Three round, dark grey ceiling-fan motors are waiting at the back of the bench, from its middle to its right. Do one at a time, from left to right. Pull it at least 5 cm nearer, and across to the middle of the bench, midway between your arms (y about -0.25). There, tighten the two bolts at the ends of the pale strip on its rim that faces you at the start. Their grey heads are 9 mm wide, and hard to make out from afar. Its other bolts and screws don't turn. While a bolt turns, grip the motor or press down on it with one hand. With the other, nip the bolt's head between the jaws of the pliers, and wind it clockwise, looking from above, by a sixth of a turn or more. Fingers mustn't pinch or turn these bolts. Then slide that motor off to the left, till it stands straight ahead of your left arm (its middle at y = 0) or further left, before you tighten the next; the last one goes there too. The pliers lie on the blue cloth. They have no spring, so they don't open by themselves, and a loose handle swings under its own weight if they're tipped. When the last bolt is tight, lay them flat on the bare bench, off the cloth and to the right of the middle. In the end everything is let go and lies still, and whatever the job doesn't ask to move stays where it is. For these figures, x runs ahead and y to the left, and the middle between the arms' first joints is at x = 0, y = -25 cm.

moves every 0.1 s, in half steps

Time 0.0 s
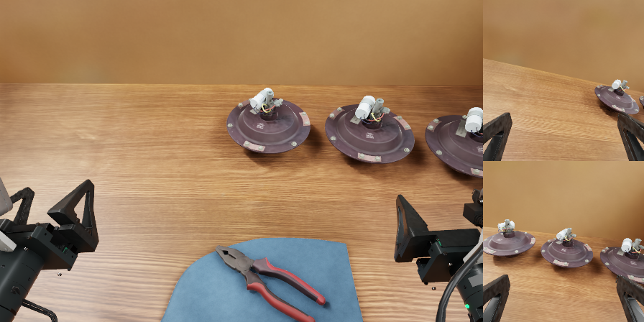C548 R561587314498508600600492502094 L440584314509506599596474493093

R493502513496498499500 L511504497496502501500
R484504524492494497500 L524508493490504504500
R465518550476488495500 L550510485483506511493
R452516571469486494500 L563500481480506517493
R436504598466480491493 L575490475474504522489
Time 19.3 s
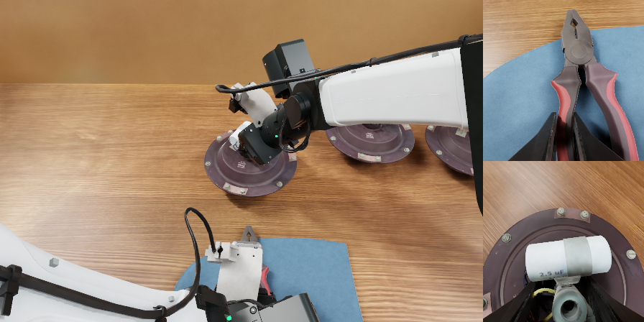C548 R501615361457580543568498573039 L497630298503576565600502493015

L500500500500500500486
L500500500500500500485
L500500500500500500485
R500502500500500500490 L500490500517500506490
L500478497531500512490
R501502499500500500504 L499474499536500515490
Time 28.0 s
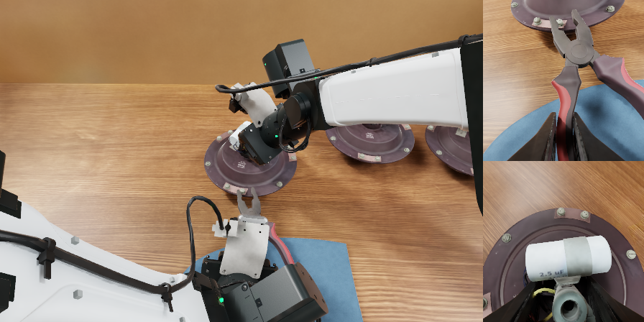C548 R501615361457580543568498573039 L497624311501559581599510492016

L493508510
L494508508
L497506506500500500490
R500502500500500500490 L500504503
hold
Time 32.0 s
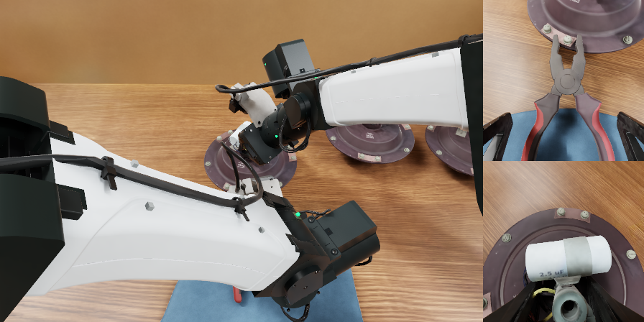C548 R501615361457580543568498573039 L503619318482571568597502524092

R500500500500500500504
hold
L501510499499502499500
R500500500500500500490 L503518497499502496500
R500500500500500500504 L497530494
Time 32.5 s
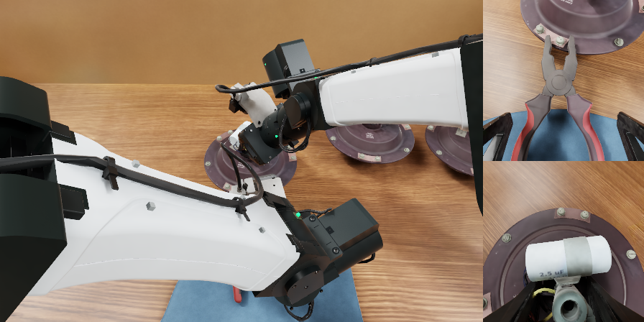C548 R501615361457580543568498573039 L506619319485571569597497524092

L486544491
L479550490494502508500
R500500500500500500490 L478550488496502510500
L482540490494502508500
R500500500500500500504 L485532490493502510500
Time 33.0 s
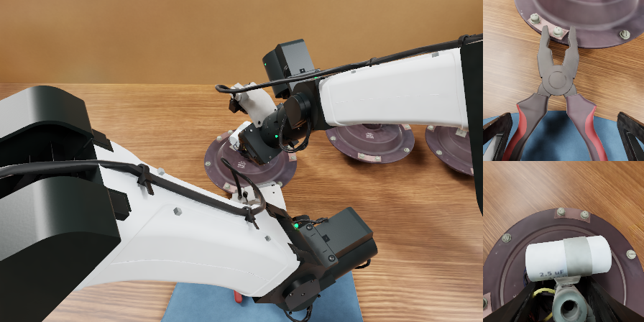C548 R501615361457580543568498573039 L505623319485570570597497524093

L487526490493502507500
L490522490494502506500
R500502500500500500490 L490516490493502504500
L490514490494502503500
R500500500500500500504 L492514491496502504500
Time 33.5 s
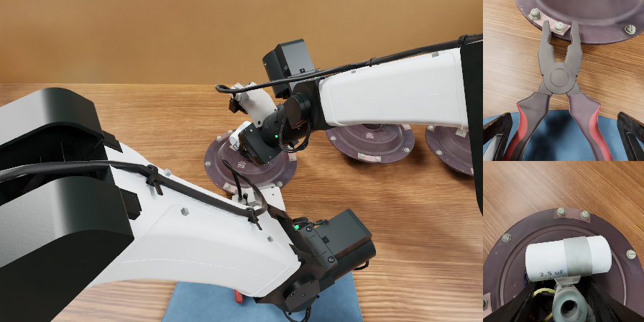C548 R501615361457580543568498573039 L505624319484571569597498524093

L490514490496502504500
L492514491496502504500
L492514491496502504500
L493508493
R500502500500500500490 L494502497
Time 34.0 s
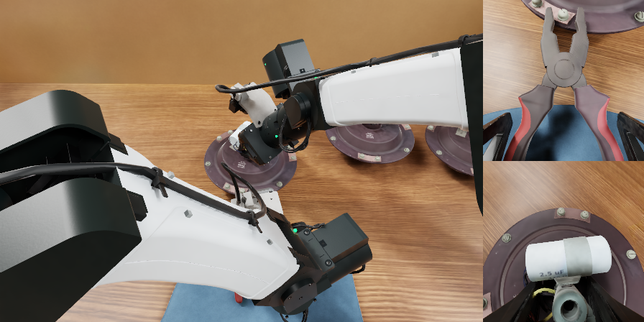C548 R501615361457580543568498573039 L504627318484572567597499524093

R500500500
R500500500500500500504 L499496501
L500494503
L501494501
L501494501
R500500500500500500490 L501494501
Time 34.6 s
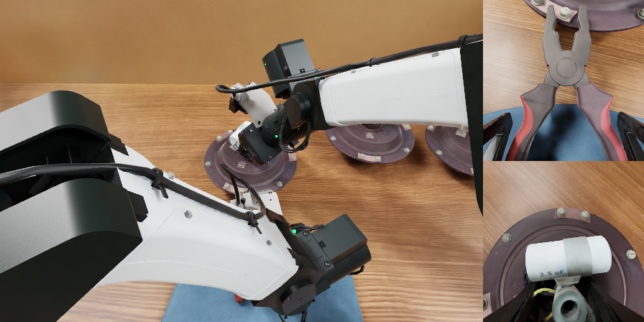C548 R501615361457580543568498573039 L504627318484572567597500524093

L500494503
R500500500500500500504 L500496503
L501496501
L501496501
hold
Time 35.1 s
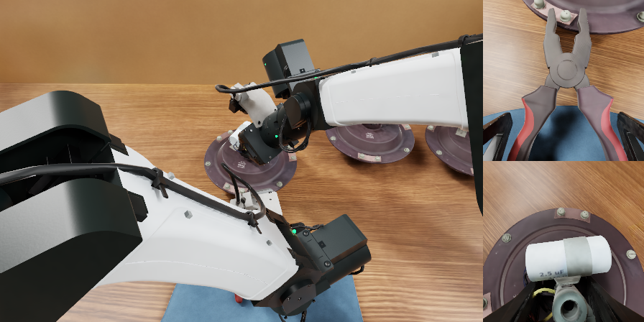C548 R501615361457580543568498573039 L504626318483572568597500524093

R500500500500500500490 L501498501499500499463
R500502500500500500504 L503498500499500499463
L503498500499500499481
L503498500500500497488
R501502499499500499490 L503498500500500497488
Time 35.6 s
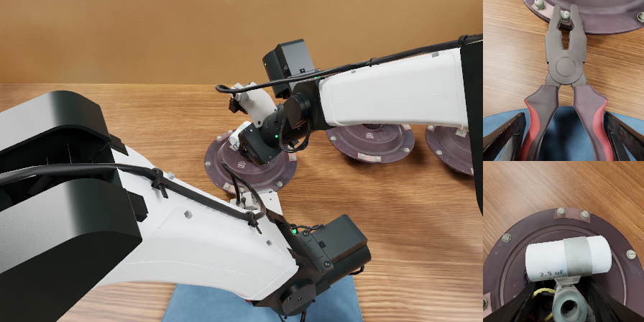C548 R501615361457580543568498573039 L503626318483572568597501524069

L503498500500500497488
R500500500500500500504
hold
hold
R500500500500500500490
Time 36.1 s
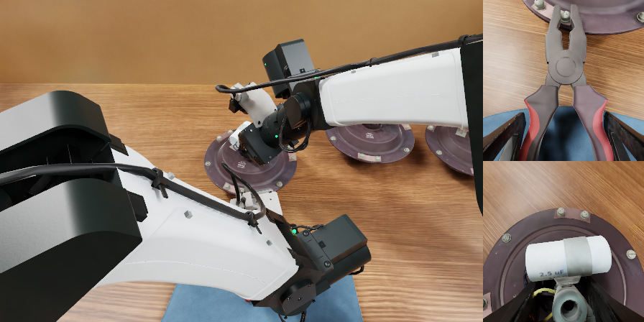C548 R501615361457580543568498573039 L503626318483572568597501524069

L501492499490500496504
R500500500500500500504 L500484497479500493500
L494476497472508491500
L493470498469514488500
R500500500500500500490 L479468498475530491500
